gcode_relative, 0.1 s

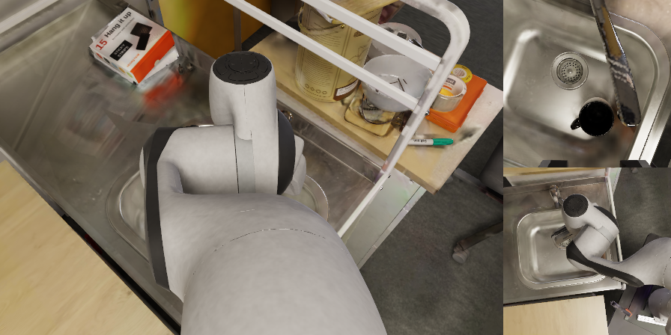R 482 -95 218, 0 1 -100, -59 -81 0, 31. Camera 156 -14 837, 49 -14 -86, -28 -96 -1

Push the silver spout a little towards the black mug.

G91 G1 X-0.1 Y-0.3 Z-0.4 A-0.1 B-0.2 C0.1 S71.3
